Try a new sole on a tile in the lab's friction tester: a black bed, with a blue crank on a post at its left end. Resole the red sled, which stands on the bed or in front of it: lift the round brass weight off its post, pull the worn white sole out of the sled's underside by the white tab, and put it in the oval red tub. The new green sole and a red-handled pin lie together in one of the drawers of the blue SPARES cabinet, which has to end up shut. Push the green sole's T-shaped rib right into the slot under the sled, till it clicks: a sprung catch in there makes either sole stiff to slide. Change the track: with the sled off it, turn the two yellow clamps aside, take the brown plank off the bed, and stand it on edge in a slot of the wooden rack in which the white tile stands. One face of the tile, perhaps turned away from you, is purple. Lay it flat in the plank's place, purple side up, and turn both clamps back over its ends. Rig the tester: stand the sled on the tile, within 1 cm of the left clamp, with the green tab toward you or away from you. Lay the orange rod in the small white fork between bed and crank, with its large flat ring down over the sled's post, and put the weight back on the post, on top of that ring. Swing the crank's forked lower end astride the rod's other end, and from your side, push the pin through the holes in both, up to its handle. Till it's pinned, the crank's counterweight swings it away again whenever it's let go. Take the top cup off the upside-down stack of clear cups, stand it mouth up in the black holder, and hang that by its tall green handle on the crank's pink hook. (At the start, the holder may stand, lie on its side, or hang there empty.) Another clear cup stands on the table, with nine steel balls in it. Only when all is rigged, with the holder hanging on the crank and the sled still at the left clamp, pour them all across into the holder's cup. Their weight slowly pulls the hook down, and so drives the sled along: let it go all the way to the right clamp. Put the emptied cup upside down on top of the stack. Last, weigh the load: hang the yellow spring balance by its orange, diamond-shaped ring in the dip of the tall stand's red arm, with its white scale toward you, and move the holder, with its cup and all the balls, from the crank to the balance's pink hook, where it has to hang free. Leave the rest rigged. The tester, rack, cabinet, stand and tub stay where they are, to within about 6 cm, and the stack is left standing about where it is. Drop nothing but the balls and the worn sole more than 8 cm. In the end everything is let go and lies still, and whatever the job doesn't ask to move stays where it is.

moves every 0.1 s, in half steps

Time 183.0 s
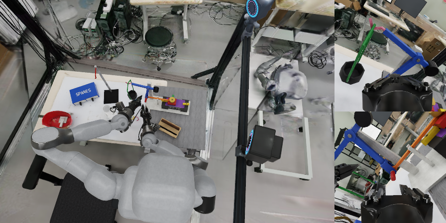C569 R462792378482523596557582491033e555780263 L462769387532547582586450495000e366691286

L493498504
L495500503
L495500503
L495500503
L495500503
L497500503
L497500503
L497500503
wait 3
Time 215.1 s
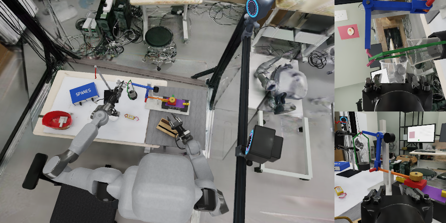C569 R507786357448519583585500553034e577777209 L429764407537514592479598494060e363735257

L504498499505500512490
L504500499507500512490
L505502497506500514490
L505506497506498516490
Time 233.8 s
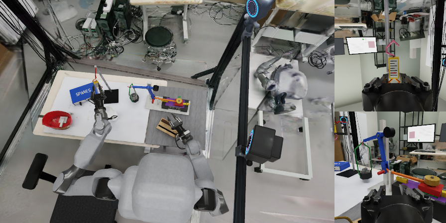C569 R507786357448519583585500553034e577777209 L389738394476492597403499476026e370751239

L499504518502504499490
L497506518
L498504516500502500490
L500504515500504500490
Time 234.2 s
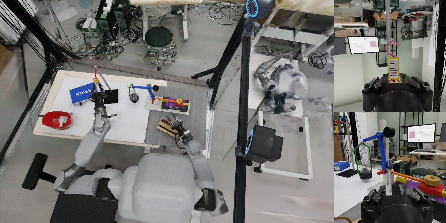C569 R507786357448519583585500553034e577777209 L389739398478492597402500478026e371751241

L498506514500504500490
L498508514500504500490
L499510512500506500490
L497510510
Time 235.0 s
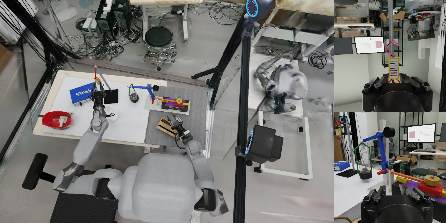C569 R507786357448519583585500553034e577777209 L389742401484492598401500484026e370751241

hold
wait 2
L499500498500500500515
L499500498500500500515
L500500500500500500513
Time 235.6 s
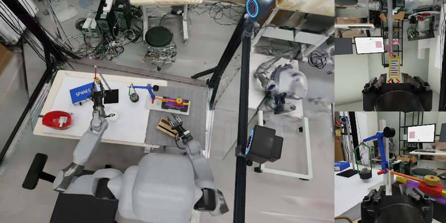C569 R507786357448519583585500553034e577777209 L388742401484492598401500484037e370751241

L502500501500500500505
hold
hold
hold
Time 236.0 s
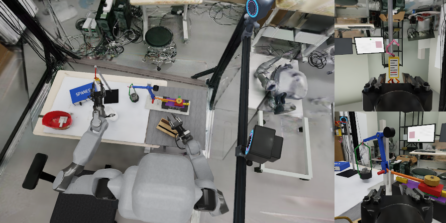C569 R507786357448519583585500553034e577777209 L388742401484492598401500484040e370750240

L505502476
L508504450
L521502441494516486500
L529496444487532471500
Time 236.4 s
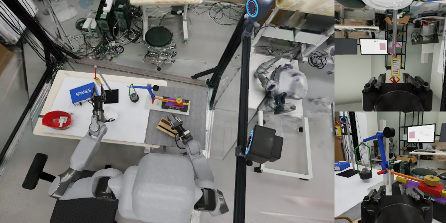C569 R507786357448519583585500553034e577777209 L392743393492496600401508492040e368746232

L525478457484542462500
L523480471479548457500
L518474480482548455500
L509478484480548453500
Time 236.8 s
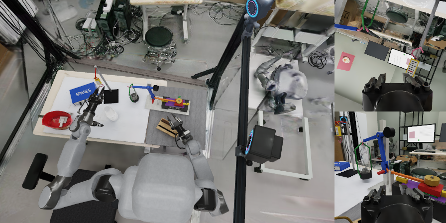C569 R507786357448519583585500553034e577777209 L400740386529507596412541524040e364737225

L509480484478548452500e478460519
L506478487480546453500e471450537
L512486487478546452500
L512492489477544450500
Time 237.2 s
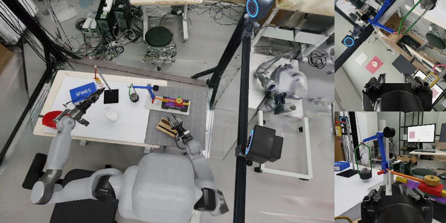C569 R507786357448519583585500553034e577777209 L406735382563503578446573542040e359728232

L515494492476538447500
L519500493474534445500e475418578
L527508493471528440500e486444569
L529522494467522443500
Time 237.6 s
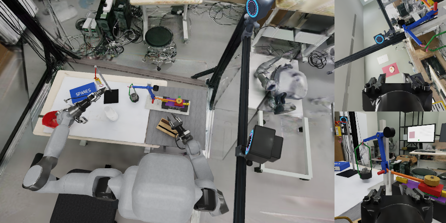C569 R507786357448519583585500553034e577777209 L412733380577485562492594533040e356718245

L537524494464512438500
L540516497465502434500e508526502
L548526493461494439500e497492495
L552538494458488444500
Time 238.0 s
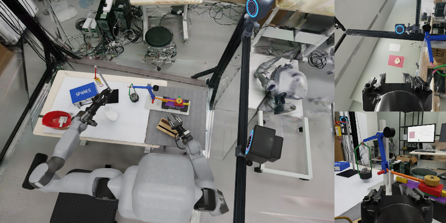C569 R507786357448519583585500553034e577777209 L418736380564468570535593510040e357723246

L554542493455480447500
L555544495452474449500
L559544492451472453500
L558542494453470453500
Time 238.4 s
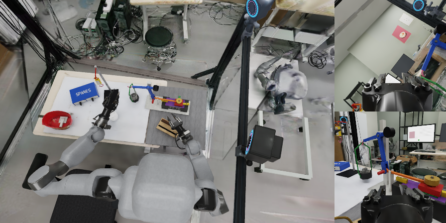C569 R507786357448519583585500553034e577777209 L425745382535478591566575493040e357724242

L558542494453468455500
L555536497453466455500e532590497
L554526499454466456500e549614510
L556524501457466454500
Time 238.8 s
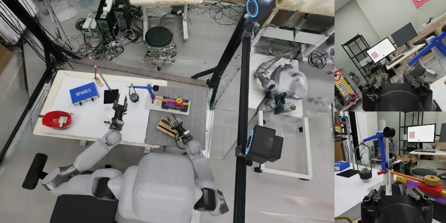C569 R507786357448519583585500553034e577777209 L433756382506507600587548492040e365742243

L555522503459466455500
L552520507460468457500
L538512519473478469500e579574579
L522506533487486482500e527510581
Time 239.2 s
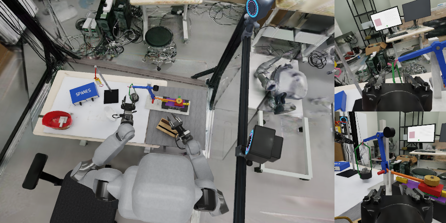C569 R507786357448519583585500553034e577777209 L440762384491533594597524501040e383765253

L503504526495494496500
L501500511
hold
hold
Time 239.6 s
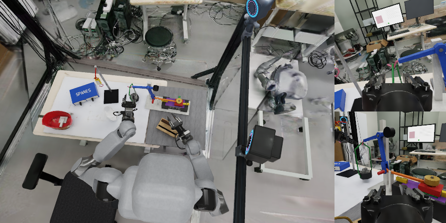C569 R507786357448519583585500553034e577777209 L441762386490534594597523502040e383763259

hold
L496508515494498498482
L493516531490498499482
L490514541492498500487e488472551
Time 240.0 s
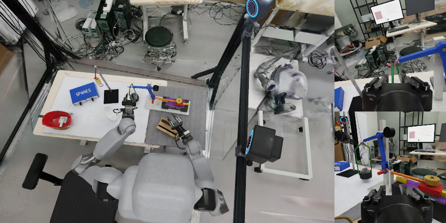C569 R507786357448519583585500553034e577777209 L440765390490538592598522501024e383762262

L488514540491498502500e486468548
L489514538
L493512538
L496510522e490480520
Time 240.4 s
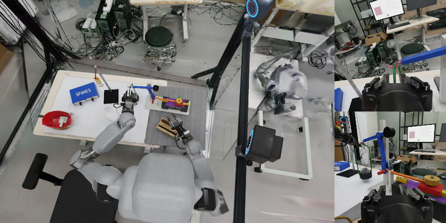C569 R507786357448519583585500553034e577777209 L439768397489541590597523501023e382758269

L500504508e488482513
hold
hold
hold
hold
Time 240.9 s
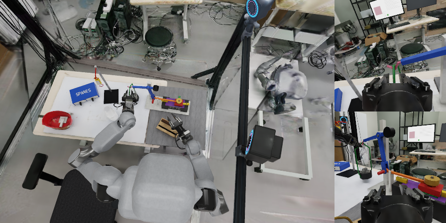C569 R507786357448519583585500553034e577777209 L439768398489541590597523501023e380756270

L500498500500500500478
L500500500500500500478
L500500500500500500486
L500500500500500500495
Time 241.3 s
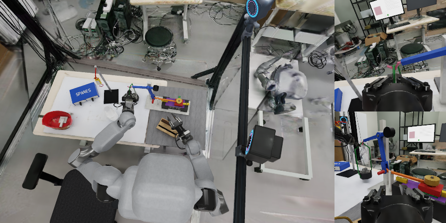C569 R507786357448519583585500553034e577777209 L439768398489541590597523501006e380756271

L500500500500500500495
L500500500500500500495
L500486500
L500472500
L498458499e479466521
L497450503e472454525
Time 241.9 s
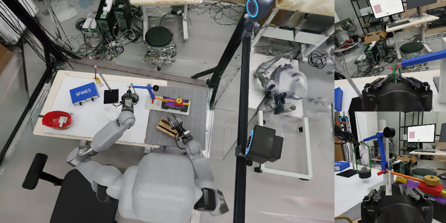C569 R507786357448519583585500553034e577777209 L438765397489543590597523501006e378753272

L475458507
L458476509
L440488506504496501495e451436484
L435494502502494501495e449428483
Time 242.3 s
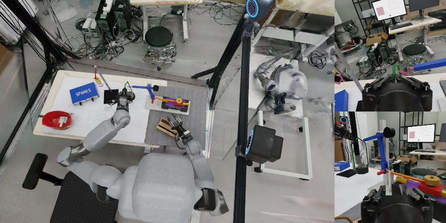C569 R507786357448519583585500553034e577777209 L430762398488542590597522502006e371743271

L430502490499490502495
L429508480500484500495
L430516469500482500495
L432516468500482500495e477464477
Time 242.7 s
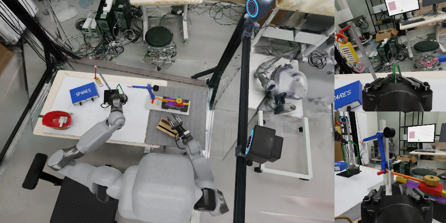C569 R507786357448519583585500553034e577777209 L415765394478543588597522513006e365735266

L432514470499482502495e476458481
L431512472499484502495
L433506479500490500495
L430504482499492502495
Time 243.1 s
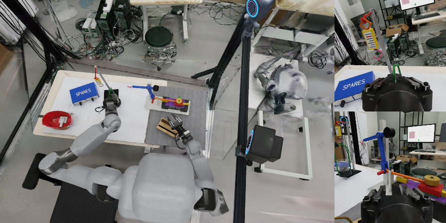C569 R507786357448519583585500553034e577777209 L401768389470544585595523522006e360726261

L428494490
L429494494
L426494497
L424494497
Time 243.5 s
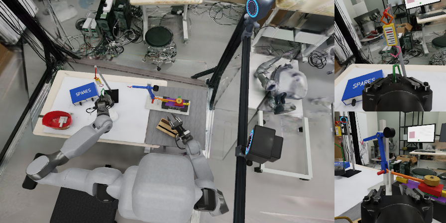C569 R507786357448519583585500553034e577777209 L388768388469544584595523523006e356714255

L434490506
L441482516
L468476532
L485470544
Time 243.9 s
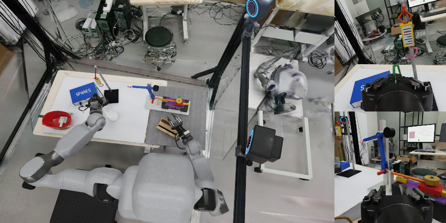C569 R507786357448519583585500553034e577777209 L378767391468544584594524523006e355709254

L503466549
L505466547
L502474530
L500484515
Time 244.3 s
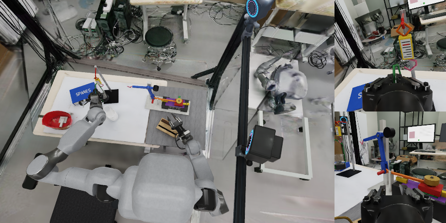C569 R507786357448519583585500553034e577777209 L379763397468544584594524524006e357716257

L501490504
L501492504
L501490504
L501490504
L501490504
L501492504
L501492502
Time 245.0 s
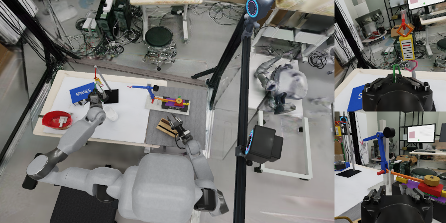C569 R507786357448519583585500553034e577777209 L379763398468544584594524524006e357716257

L501494502
L503494503
L501494502
L501494502
L501494502
L501494502
L501494502
L501494502
L502496501
hold
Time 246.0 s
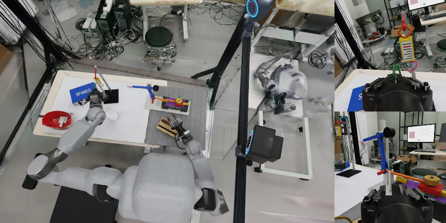C569 R507786357448519583585500553034e577777209 L379762398468543584594524524006e357716257

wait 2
L513498499
L525496501501498498495
L535498502
L537498502501498498495
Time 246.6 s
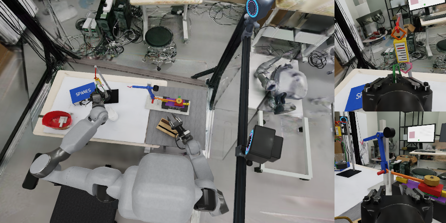C569 R507786357448519583585500553034e577777209 L383762398467543584594523525006e358720259

L534500504
L536502504
L525510501
L516516501
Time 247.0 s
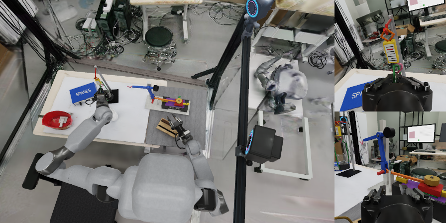C569 R507786357448519583585500553034e577777209 L388762399467543584594523526006e360725262

L506520500
L504524499e499498502
L501526498e499496502
L501522498
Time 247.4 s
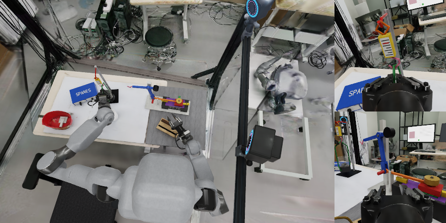C569 R507786357448519583585500553034e577777209 L390766399467543584594522526006e360725262

L499518498
L502522499
L503520497
L501516496
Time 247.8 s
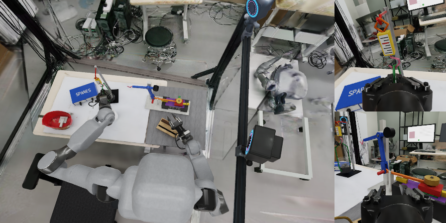C569 R507786357448519583585500553034e577777209 L390768399467542584594523526006e360726263

L501512496
L501510498
L501510498
L499510498
L499510498
L499510496
L501510496
L501510498
L499508498
L501510496
L501510496
R504498493500500500540 L499508496498500499540
R508498488500500500540 L499508496498500499540
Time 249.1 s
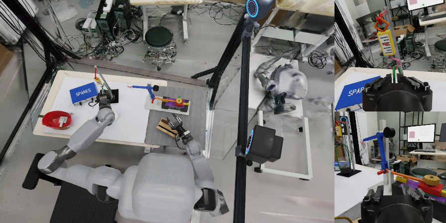C569 R507786356448520583585500553053e577777209 L390768399467542584594522526021e360726263

R507496490500500500540 L502508494498500499540
R501498496500500500525 L502510492498500499540
R498498499500500500513 L510498472498502499540
R500500500500500500505 L516484452496502501532
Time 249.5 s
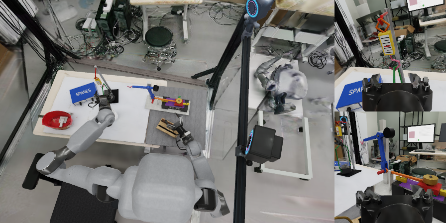C569 R508786355448520583585500553087e578776207 L390766396467542584594522526077e359724261

L524472438498502501517
L529470434498502499505
L530476438
L526476447
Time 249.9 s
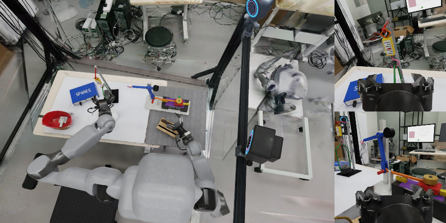C569 R508786355448520583585500553087e578776207 L394759386467542584594522526087e357716257

L516492467
L506504485
L500512494
L499510496
L501512496
L501510496
L501510496
L501512496
L501512496
L501510496
L501510496
L501510496
L501510496
L501510496
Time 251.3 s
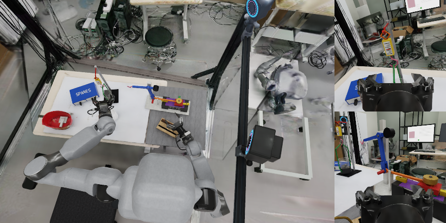C569 R508786355448520583585500553087e578776207 L396757382467542585594522525087e356713256

L501510496
L501508496
L501506498
hold
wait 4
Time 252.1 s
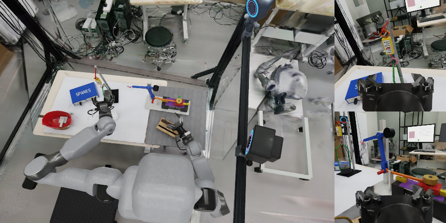C569 R508786355448520583585500553087e578776207 L396758382467543584594522525087e356713256

hold
hold
hold
hold
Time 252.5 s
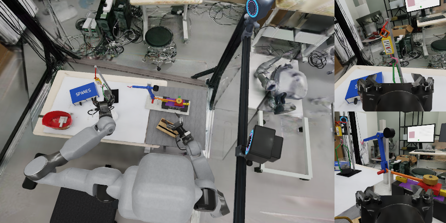C569 R508786355448520583585500553087e578776207 L396758382467543584594522525087e356713256

hold
hold
hold
hold
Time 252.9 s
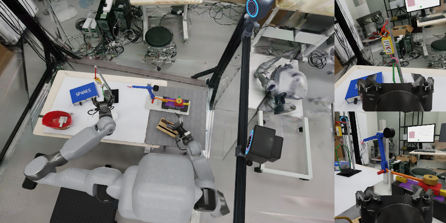C569 R508786355448520583585500553087e578776207 L396758382467543584594522525087e356713256

hold
hold
hold
hold
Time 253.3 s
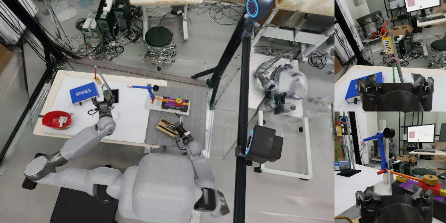C569 R508786355448520583585500553087e578776207 L396758382467543584594522525087e356713256

hold
hold
hold
hold
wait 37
done
